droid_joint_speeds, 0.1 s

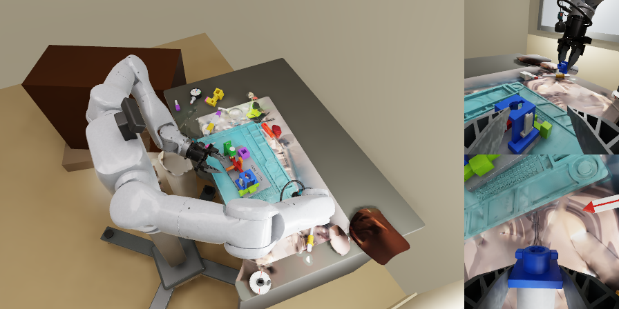R joints 25 -48 -67 -75 74 17 52, 440 -283 94, -4 31 -95, 88 -44 -18, 40. L joints 30 -27 30 -127 -52 -25 27, 313 0 133, 62 -75 -20, -75 -65 12, 55. Camera 68 -577 1118, 26 51 -82, 89 -45 0

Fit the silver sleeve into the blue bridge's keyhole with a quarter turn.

[-0.13, 0.09, 0.21, 0.14, 0.50, 0.13, 0.27, 0.71, 0.17, -0.09, -0.12, 0.03, 0.57, -0.29, 0.70, 0.34]
